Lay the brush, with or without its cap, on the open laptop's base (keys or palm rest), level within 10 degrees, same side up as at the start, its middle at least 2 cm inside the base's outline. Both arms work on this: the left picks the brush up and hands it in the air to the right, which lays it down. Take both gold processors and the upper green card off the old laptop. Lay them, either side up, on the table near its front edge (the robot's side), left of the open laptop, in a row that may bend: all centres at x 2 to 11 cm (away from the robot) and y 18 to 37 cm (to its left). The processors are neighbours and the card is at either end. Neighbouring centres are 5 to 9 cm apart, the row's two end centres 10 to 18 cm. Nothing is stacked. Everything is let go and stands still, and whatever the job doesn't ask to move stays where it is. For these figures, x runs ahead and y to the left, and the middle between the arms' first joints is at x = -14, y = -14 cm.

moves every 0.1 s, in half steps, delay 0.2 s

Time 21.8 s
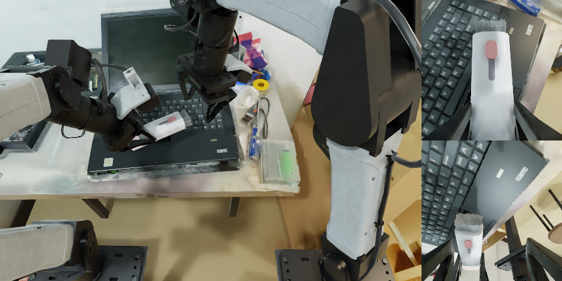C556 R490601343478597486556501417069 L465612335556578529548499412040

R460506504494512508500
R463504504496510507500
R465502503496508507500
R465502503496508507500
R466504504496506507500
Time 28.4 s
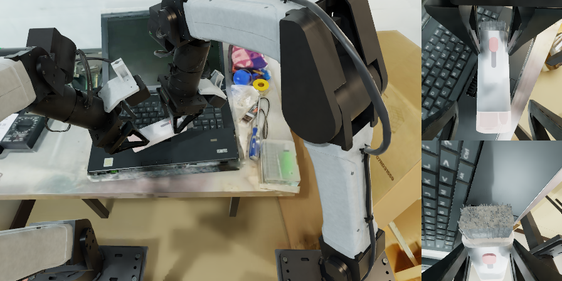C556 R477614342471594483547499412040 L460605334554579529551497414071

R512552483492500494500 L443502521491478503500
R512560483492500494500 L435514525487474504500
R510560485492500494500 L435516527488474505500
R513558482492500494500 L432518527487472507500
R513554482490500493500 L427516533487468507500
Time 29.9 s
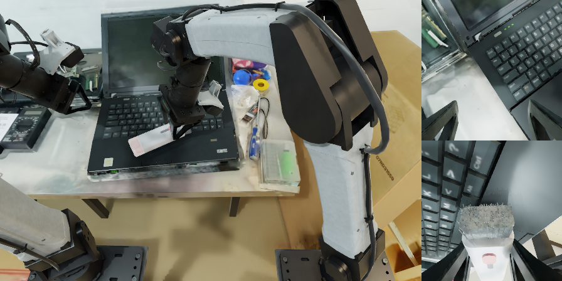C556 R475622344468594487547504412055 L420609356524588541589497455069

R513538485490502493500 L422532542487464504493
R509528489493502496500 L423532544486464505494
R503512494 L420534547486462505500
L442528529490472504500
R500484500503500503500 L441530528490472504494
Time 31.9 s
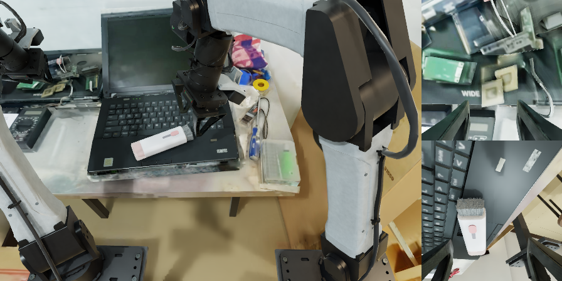C556 R488611341474594479546493412074 L385621384495594533600503505048

R515436513512498508500 L502506496
R512442510512498508500 L500502497
R511442512512498508500 L500502497
R512442510512498508500
R514442512512498508500
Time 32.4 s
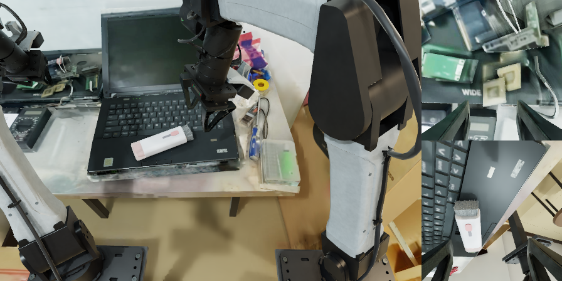C556 R492607341475594478547492412074 L384622383495595532600503506048

R510446510512498508500
R504450510512500508500
R503454509512500508500
R503454509512500508500
R501454507512500508500
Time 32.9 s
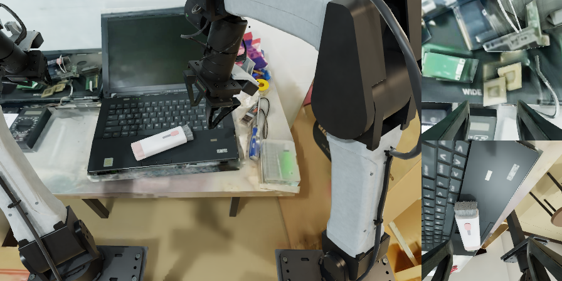C556 R494606342475594478547492412074 L384622383495595532600503506048

R501454507512500508500
R501462507510500507500
R501478504506500503500
R501494501
hold
hold
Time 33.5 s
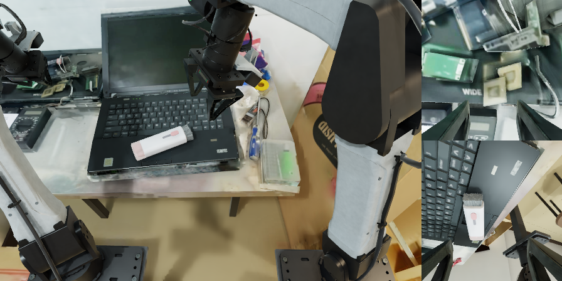C556 R494599343471594483547498412074 L384622383495595532600503506048

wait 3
R499504501
R499504501
R500504500
R500506500
R500506500
R500506500 L501510499499504499500
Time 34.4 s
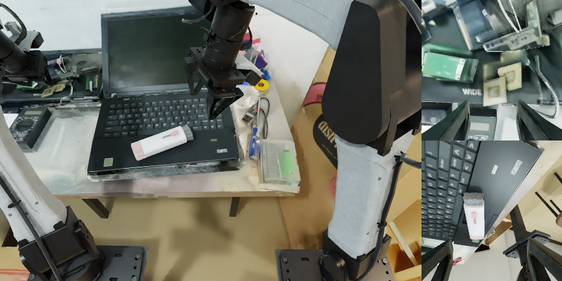C556 R494599343471594483547499412074 L384622383495595532600503506048

R500506500 L500518497496506498500
R500506500 L502528496493508496500
R500506500 L502534496492510497500
R500506500 L500530500494510497500
L500522503497508497500
L500516506499506499500
L500514506499504499500
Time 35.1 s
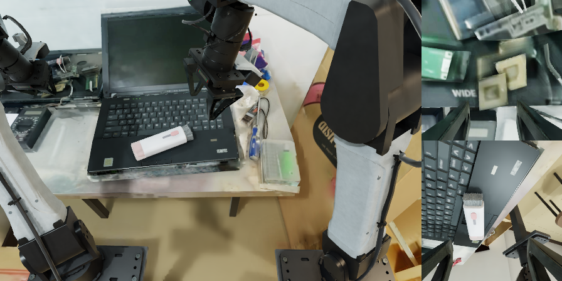C556 R494600343471594483547498412074 L385630381499597525600500502048

L500508506
L500508506499504499500
L500508506
L500508506
L500508506500502500495
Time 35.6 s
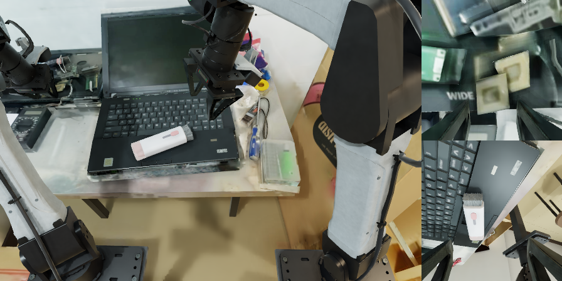C556 R494600343471594483547498412074 L385631380500597524600499501048

L501508507500502500495
L500506506500502500492
L500506506500502500492
L500506506500502500492
L498506504500502500492
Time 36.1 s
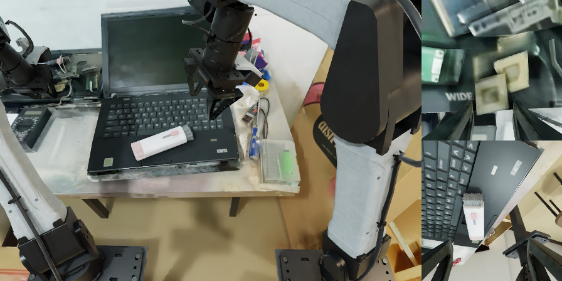C556 R494600343471594483547498412074 L385631381501597524600499501038

L498506504500502500492
L500506503500502500492
L500506503499500501492
L500506500499500501495
L500504500500500500495
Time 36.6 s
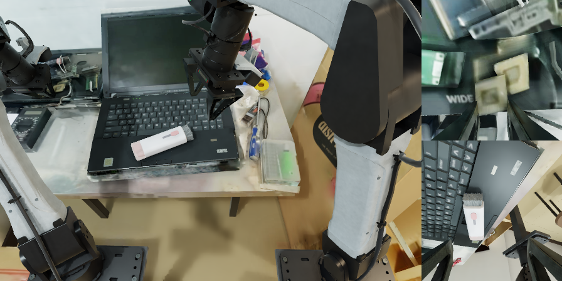C556 R494600343471594483547498412074 L385631381501597525600499500030

L500492500501500501506
L500476500504500504500
L499448501510500507500
L499422501514500509500
L499424501514500509500
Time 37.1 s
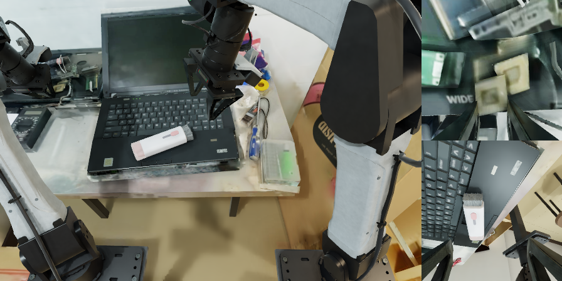C556 R494600343471594483547498412074 L385631381501597525600499500030

L499426501514500509500
L500432500512500508500
L501438499512500508500
L501440499511500506500
L500438500512500508500
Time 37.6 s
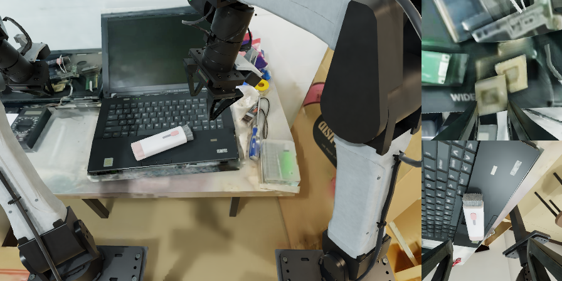C556 R494600343472594483547498412074 L385629381500597526600500500030

L497440506512500508500
L498454504508500506500
L500476503
L500494500
hold
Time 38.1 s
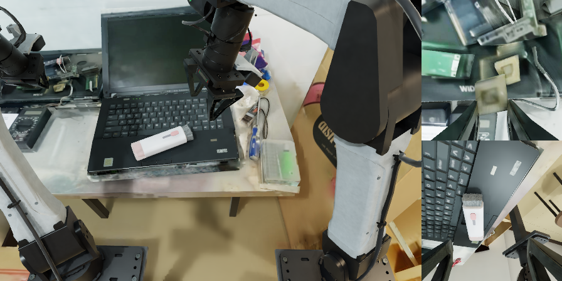C556 R494600343472594483547498412074 L385622381497595531600503500030

hold
L514502474
L527502447
L532498437
L532492437
L534496433503500500500
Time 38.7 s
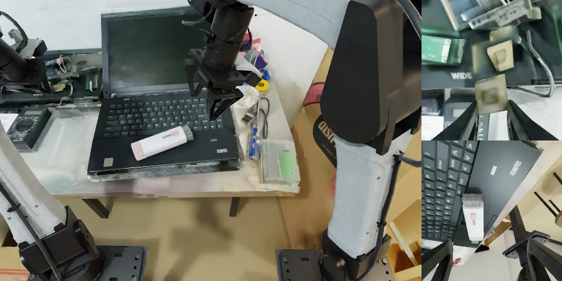C556 R494600343472594483547498412074 L389623374498596529600502500030

L537502425
L525504447
L522504450500500497500
L526506443
L535508426
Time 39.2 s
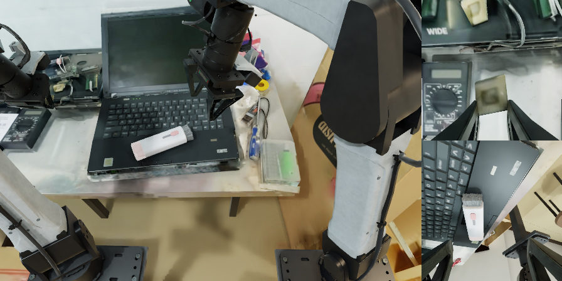C556 R494600343472594483547498412074 L396621361497595530600503500030

L526502451
L524502453503502497500
L529506443
L538510426500500494500
L529504452
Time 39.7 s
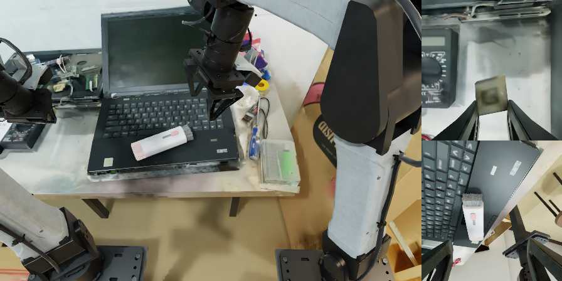C556 R494600343472594483547498412074 L402622347497596529600503500030

L530508453502502493500
L536516442500502492500
L544518427499502493500
L532512449499502493500
L529530454499502493500
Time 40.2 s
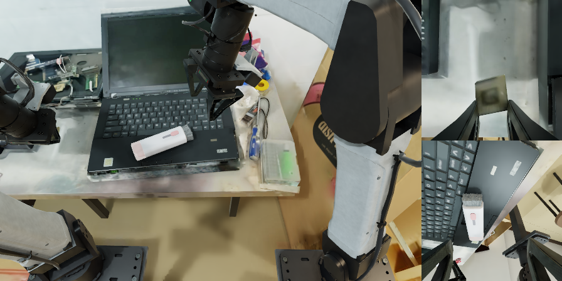C556 R494600343472594483547498412074 L408622334498595530600502501030

L527548456499502493500
L530556453499502493500
L519534474
L513532488
L509534495
